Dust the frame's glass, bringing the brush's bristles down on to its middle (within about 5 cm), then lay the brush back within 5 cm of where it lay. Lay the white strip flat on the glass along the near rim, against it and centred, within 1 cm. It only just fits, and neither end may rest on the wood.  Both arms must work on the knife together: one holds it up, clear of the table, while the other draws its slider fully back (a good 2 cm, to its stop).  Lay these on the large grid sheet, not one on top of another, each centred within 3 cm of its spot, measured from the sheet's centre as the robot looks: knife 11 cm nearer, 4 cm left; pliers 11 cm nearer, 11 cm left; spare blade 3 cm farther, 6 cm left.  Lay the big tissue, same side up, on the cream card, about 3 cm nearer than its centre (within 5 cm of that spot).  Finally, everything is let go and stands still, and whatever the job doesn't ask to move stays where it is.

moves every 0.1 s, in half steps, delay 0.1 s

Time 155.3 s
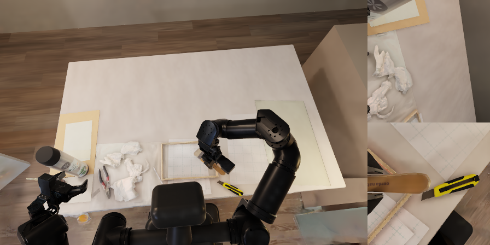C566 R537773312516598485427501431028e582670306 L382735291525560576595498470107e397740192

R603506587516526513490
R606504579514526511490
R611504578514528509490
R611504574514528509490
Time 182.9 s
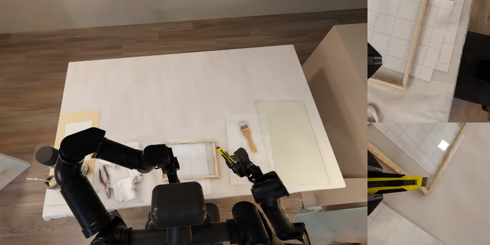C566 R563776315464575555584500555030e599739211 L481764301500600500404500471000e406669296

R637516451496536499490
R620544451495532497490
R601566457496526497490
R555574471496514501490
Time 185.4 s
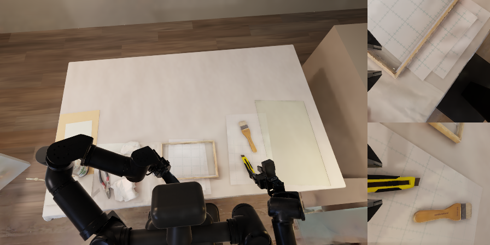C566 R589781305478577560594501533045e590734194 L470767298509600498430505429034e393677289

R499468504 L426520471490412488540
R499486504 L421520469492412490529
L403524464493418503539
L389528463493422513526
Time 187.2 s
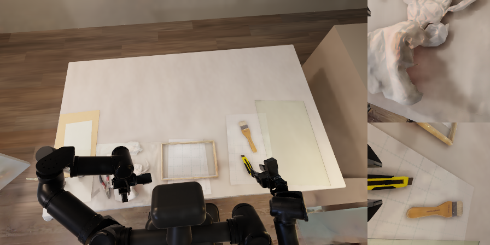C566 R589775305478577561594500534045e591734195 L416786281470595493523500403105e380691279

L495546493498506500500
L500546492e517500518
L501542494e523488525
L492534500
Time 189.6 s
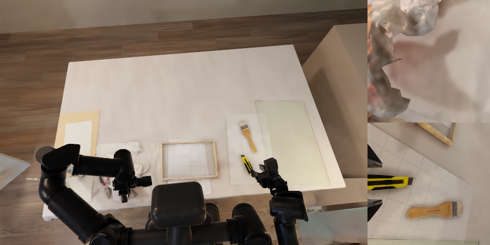C566 R589775305478577561594500534045e591734195 L415785279470595492520498402092e383684281

L464428603503486505490
L460458626505480505490e511452498
L457480628503480505490e529450516
L449488628501480506490
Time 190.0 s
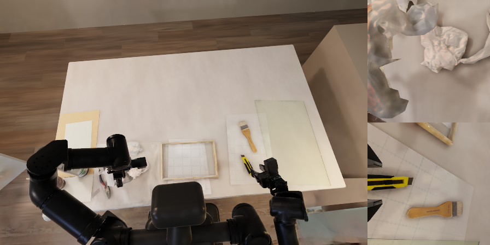C566 R589775305478577561594500534045e591734195 L409776298469594489529498404092e384674280

L448490624501478506490
L442492621501478506490
L437494620501480506490
L422500611498480508490
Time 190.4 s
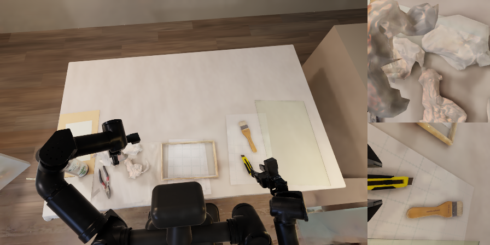C566 R589775305478577561594500534045e591734195 L399774323468593484543499410092e392669287

L410504598498480508490
L392508576499482506490
L380512559499486506490
L370518528499488504490
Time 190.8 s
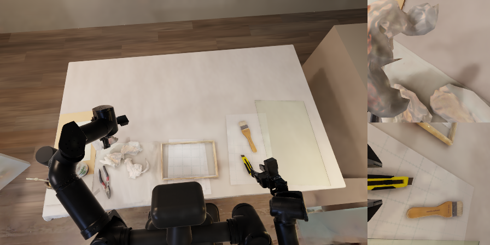C566 R589775305478577561594500534045e591734195 L377775343467592478554499416092e397675292

L366520505499492504490
L362522488500492502490
L365524482500494502490
L383546482
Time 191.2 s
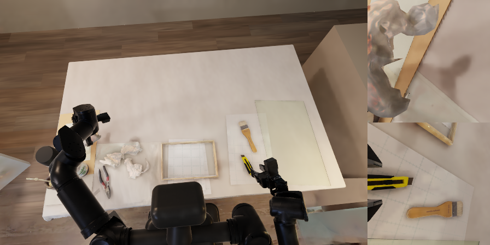C566 R589775305478577561594500534045e591734195 L351779344467592477557500418092e394685291

L401568484500496502490
L448574485
L482568490
L506552499
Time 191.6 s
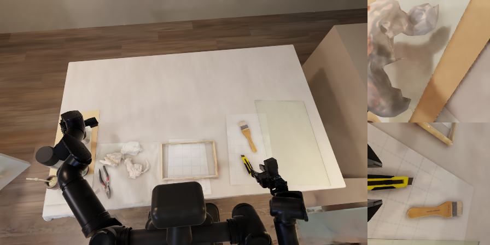C566 R589775305478577561594500534045e591734195 L338790342467591477558501419092e394698291

L503538496
L502520498
L502508500
hold
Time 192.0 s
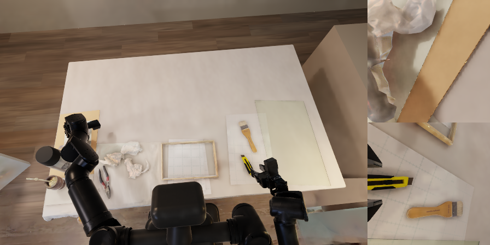C566 R589775305478577561594500534045e591734195 L339796341466591476558500419092e396705291

hold
L504500501
L504500503
hold
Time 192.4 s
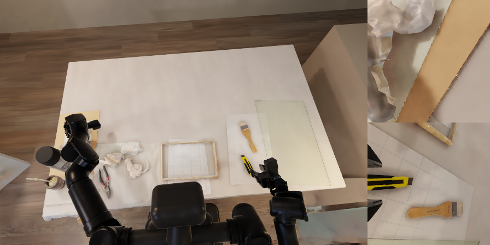C566 R589775305478577561594500534045e591734195 L339796342467591476558500419092e396705291

hold
hold
hold
L502502498500500500515
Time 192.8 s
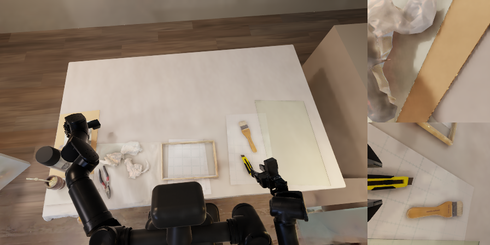C566 R589775305478577561594500534045e591734195 L339796342467591477558501419092e397705291

L502502498500500500515
L500498500500498500513
L496496501500498500505
hold
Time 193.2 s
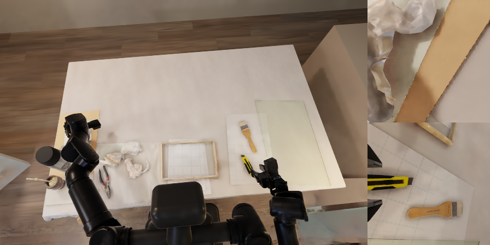C566 R589775305478577561594500534045e591734195 L339796342467591476559500419106e397706291

hold
hold
L502478500
L500456500
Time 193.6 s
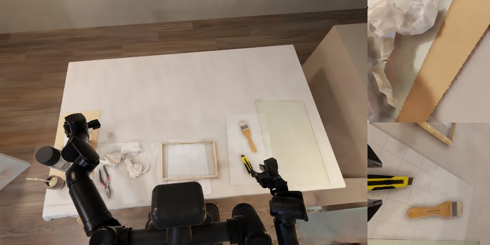C566 R589775305478577561594500534045e591734195 L340795341467591476559499419106e395702291

L504412503
L509386504502502500500
L559402510502512498500
L600432508500516498500
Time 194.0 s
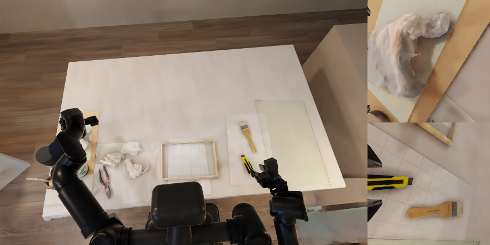C566 R589775305478577561594500534045e591734195 L344778342466591477557500418106e391685289

L629468490497534493500
L626484473498546489500e475430462
L606500430495562485486e447436430
L591506406496576481486
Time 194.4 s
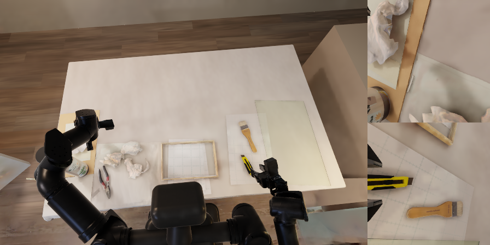C566 R589775305478577561594500534045e591734195 L368775337466593487527496404104e386669281

L571510384494584480478
L556510377493584482485
L543512370493582482480
L537512369493584482486e472458400
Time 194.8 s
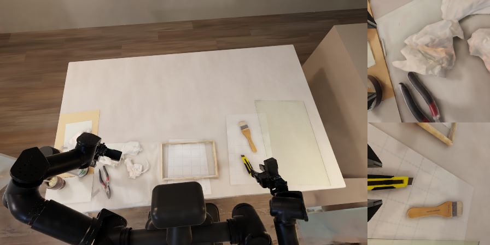C566 R589775305478577561594500534045e591734195 L382778314475597503463494407079e378658263

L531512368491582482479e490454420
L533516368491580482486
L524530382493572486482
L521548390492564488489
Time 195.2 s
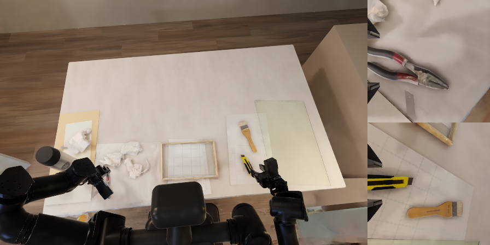C566 R589775305478577561594500534045e591734195 L390782291492599511416499446057e376652252

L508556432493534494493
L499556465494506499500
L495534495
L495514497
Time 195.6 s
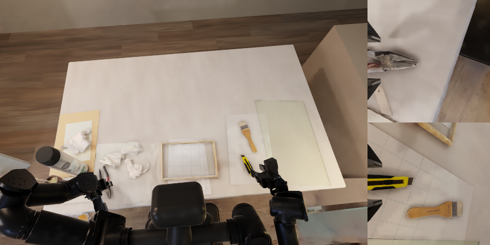C566 R589775305478577561594500534045e591734195 L392791282497600509409501459051e375655254

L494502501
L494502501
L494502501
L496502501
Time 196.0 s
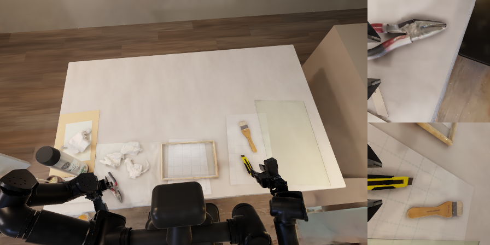C566 R589775305478577561594500534045e591734195 L392791282497600509409501459051e374656254

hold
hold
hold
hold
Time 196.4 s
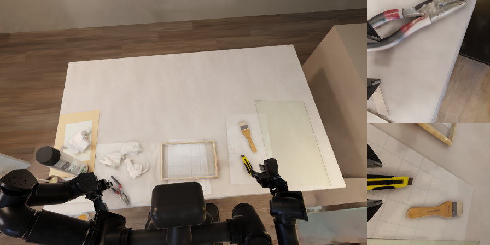C566 R589775305478577561594500534045e591734195 L392792282496600509409501459051e374656254

hold
L505488497
L511476494500496502500
L548478477500480502500
L581488464500468500500
